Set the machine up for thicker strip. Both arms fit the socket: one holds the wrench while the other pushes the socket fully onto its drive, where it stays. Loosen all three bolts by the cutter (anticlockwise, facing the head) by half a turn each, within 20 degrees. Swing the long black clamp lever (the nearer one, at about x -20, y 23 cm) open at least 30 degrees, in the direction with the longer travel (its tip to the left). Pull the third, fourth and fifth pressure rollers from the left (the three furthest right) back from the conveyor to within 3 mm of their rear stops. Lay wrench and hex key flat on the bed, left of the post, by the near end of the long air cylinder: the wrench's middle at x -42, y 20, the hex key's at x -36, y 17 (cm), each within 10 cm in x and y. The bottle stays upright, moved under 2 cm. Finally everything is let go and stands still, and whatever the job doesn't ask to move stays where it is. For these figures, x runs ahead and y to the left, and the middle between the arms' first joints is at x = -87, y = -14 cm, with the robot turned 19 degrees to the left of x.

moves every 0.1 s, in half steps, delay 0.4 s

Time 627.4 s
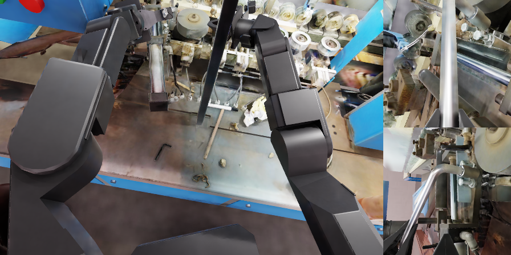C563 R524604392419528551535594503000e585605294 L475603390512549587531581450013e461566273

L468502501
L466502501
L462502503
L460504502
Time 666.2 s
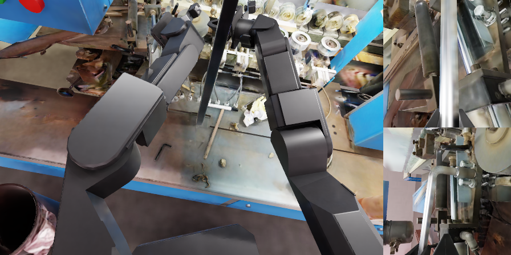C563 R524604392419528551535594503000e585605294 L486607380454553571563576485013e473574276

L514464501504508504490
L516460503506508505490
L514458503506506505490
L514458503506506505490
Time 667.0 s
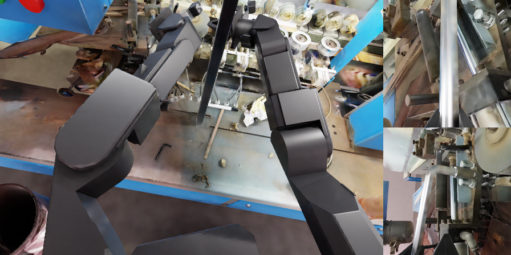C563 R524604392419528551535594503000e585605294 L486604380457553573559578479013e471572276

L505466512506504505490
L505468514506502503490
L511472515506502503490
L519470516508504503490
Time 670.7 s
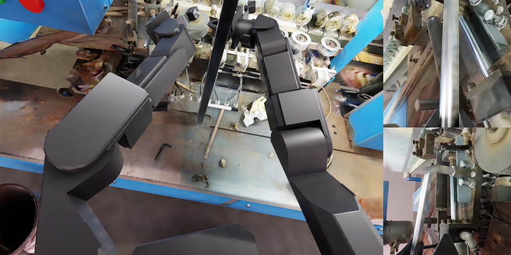C563 R524604392419528551535594503000e585605294 L483605381457544579552583482014e467573275

L532476501506508503490
L530476501506506503490
L528476501506506503490
L528478501506506503490
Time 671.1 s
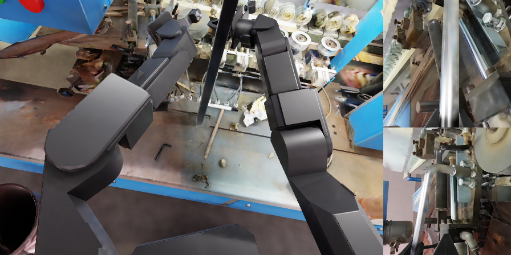C563 R524604392419528551535594503000e585605294 L484604381458543580550585481014e467573275

L524480502506506503490
L518482502
L512490501
L506498501
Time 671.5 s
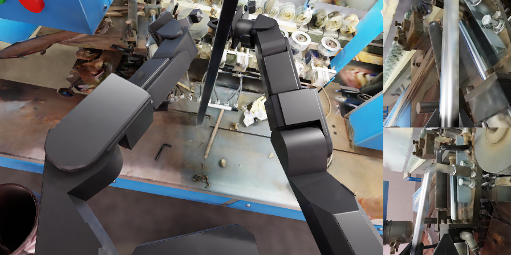C563 R524604392419528551535594503000e585605294 L485604381458542581549585482014e467573275

hold
hold
hold
L500496500
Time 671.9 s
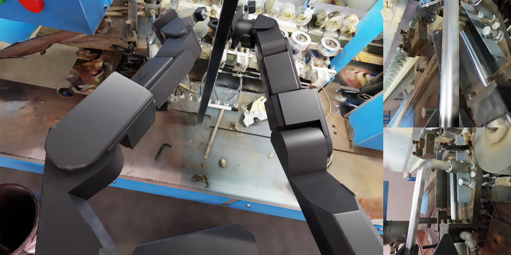C563 R524604392419528551535594503000e585605294 L488602382460540583548586482014e468572275

L498490502
L498484502
L498484502
L498484504
L496486504
L493486505498498496490
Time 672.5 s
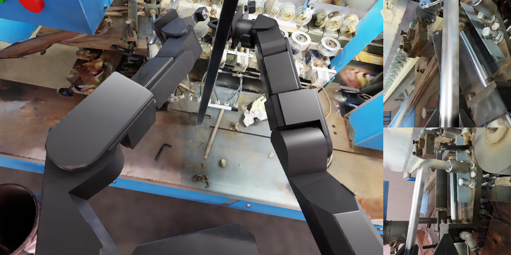C563 R524604392419528551535594503000e585605294 L488601382460540583548586482014e468572275

L487488509
L481490512
L483496511
L483496511
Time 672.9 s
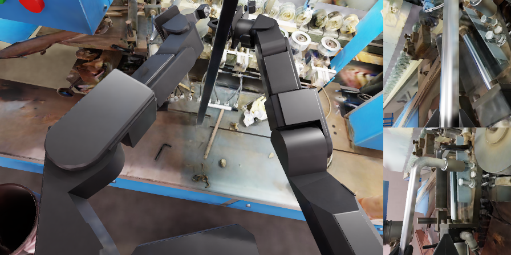C563 R524604392419528551535594503000e585605294 L489599382460539583547587482014e469570275

L485498511
L485498511499498494490
L487498507499498494490
L488496503498496496490
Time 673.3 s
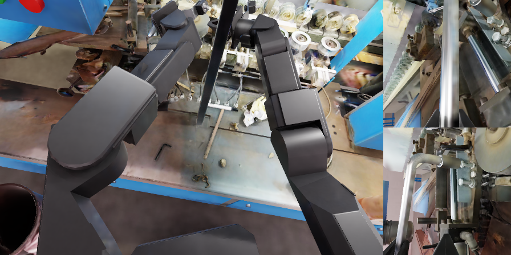C563 R524604392419528551535594503000e585605294 L487598384460539583546587482014e470570275

L492496501
L494494501
L496494502
L494496501
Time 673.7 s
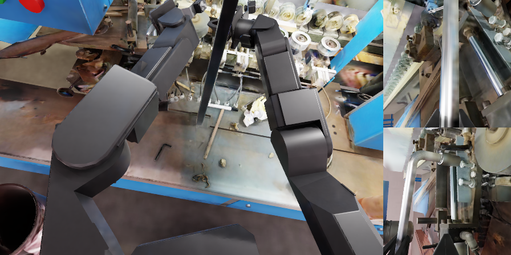C563 R524604392419528551535594503000e585605294 L486598385461540583547586481014e471570275

L494498501
L496500500
hold
hold
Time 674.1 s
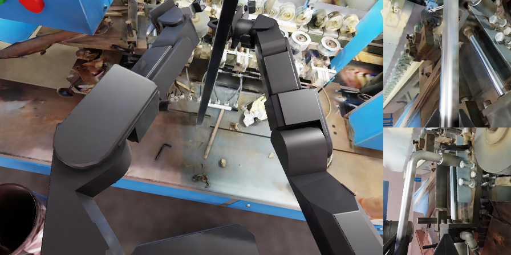C563 R524604392419528551535594503000e585605294 L486597385460540583547586481014e472569275

hold
L496504500
L494510499500502498490
L492514499
L488520497498500498490
L484526497496500498490
L484526497
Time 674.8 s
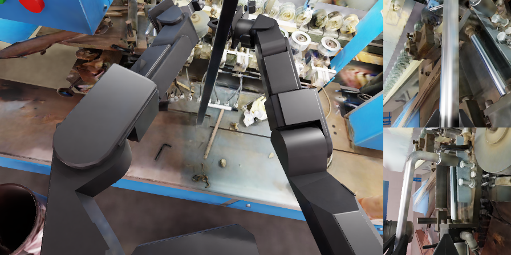C563 R524604392419528551535594503000e585605294 L486597385460540582548585481014e472569275

L486524499
L488522497
L488522497
L488522497
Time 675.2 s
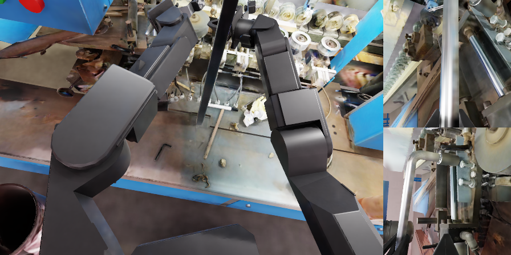C563 R524604392419528551535594503000e585605294 L485598385461541583549585481014e471570275

L486520499
L486518499
L484518499
L482518498
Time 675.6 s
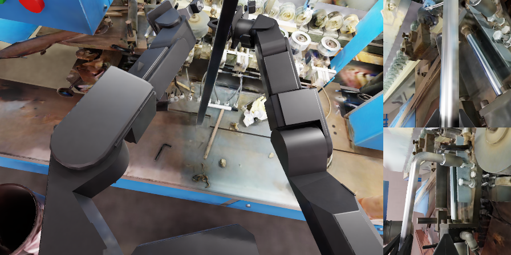C563 R524604392419528551535594503000e585605294 L485599385462541583550585481014e470570275

L480518498
L482516498
L484516499
L484516499
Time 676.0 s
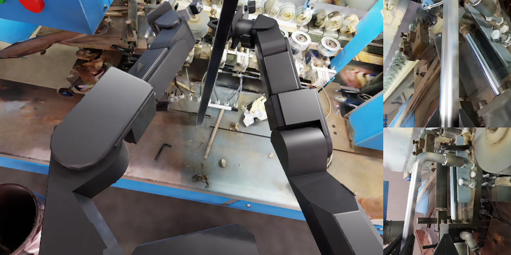C563 R524604392419528551535594503000e585605294 L485600385462542583550584480014e470571275

L486518499
L484518499
L486516499
L484514499
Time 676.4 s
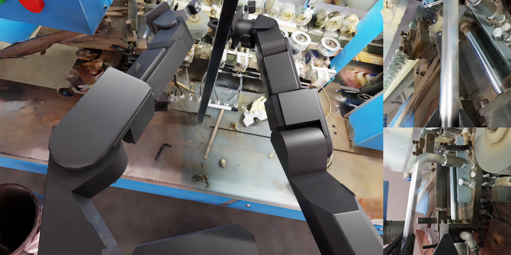C563 R524604392419528551535594503000e585605294 L484600386462542583550584480014e470571275

L484514499
L486514499
L488512497
L492512497
L494512497
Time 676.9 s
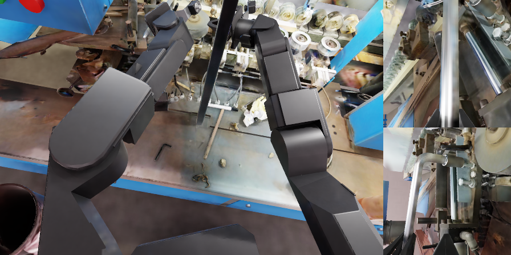C563 R524604392419528551535594503000e585605294 L484601386462542583550584480014e469571275

L494510499
L496506500
L496504500
hold
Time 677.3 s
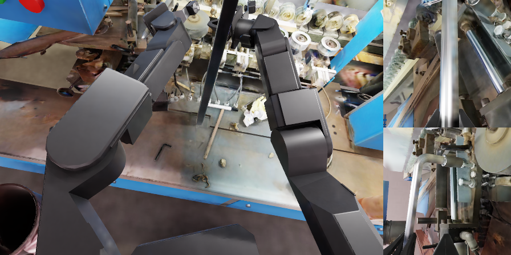C563 R524604392419528551535594503000e585605294 L483601386462542583550584480013e468571275

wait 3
L500500498
L502500498
L502500496502502500490
L506500497
L510500497
L518500500
L522500500
L520500500
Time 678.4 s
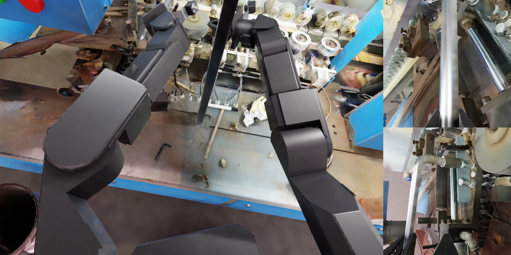C563 R524604392419528551535594503000e585605294 L481601385462541583551584481013e468571275

L520500500
L518500500
L514500499
L510500499
L508500501
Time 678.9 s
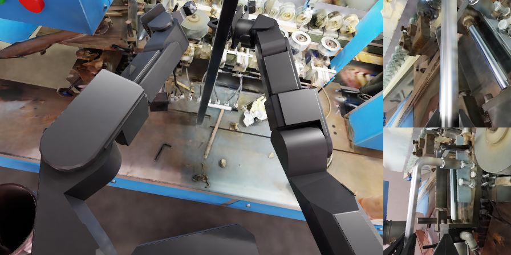C563 R524604392419528551535594503000e585605294 L481601385462541583551584481013e467572275

L504502502
L504500502
hold
hold
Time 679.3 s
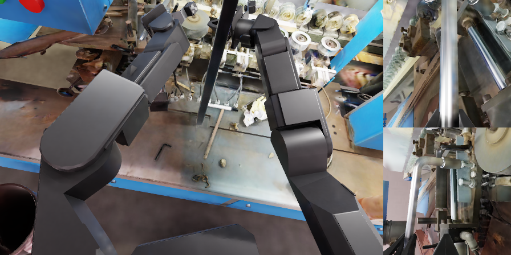C563 R524604392419528551535594503000e585605294 L481601385462541583550584481013e467572275

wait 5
L502496500
L502492500498498498490
L504490500
L506492503496498496490
L506490501497498494490
L508490501497496492490
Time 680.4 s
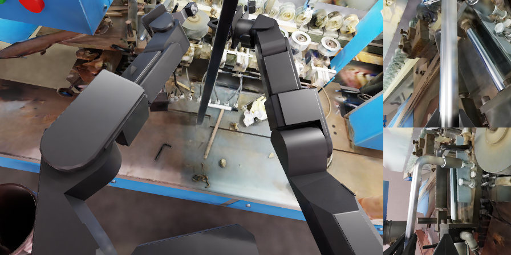C563 R524604392419528551535594503000e585605294 L482601385463541583550584481013e467572275

L510488501497496492490
L514486501497496492490
L512488501499498494490
L510490501
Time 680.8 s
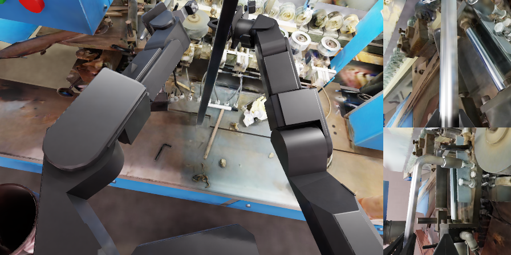C563 R524604392419528551535594503000e585605294 L482601385463543582551583480013e468571275

L508490501
L506488501
L506490501
L506488501
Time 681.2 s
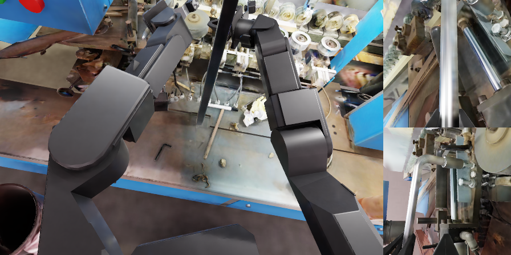C563 R524604392419528551535594503000e585605294 L483601385462546580553582478013e470570275

L506488501
L506488501
L504490500
L502490500
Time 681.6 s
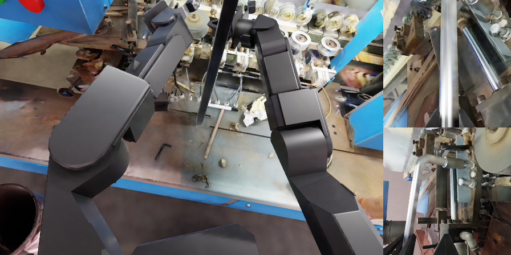C563 R524604392419528551535594503000e585605294 L483601385462546580554581478013e470570275

L502492500
L502494500
hold
hold
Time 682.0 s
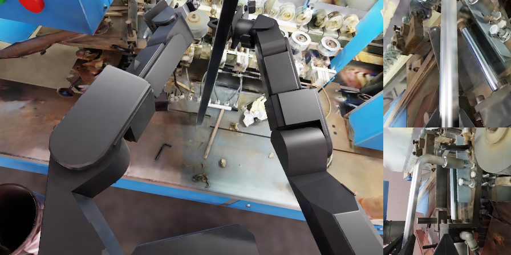C563 R524604392419528551535594503000e585605294 L483600385462547580555581478013e470570275

hold
L502502500
L502506500498500500490
L504508500
L504510500
L498510500
L492512499
L492514501
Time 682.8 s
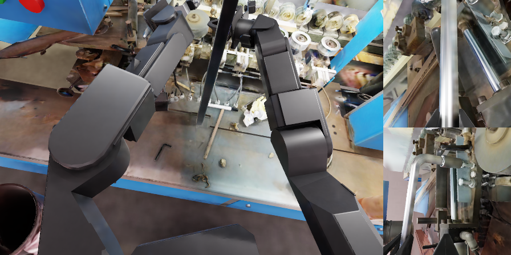C563 R524604392419528551535594503000e585605294 L484600385463547580555581479013e470570275

L490516501
L488516501
L486516499
L484516499
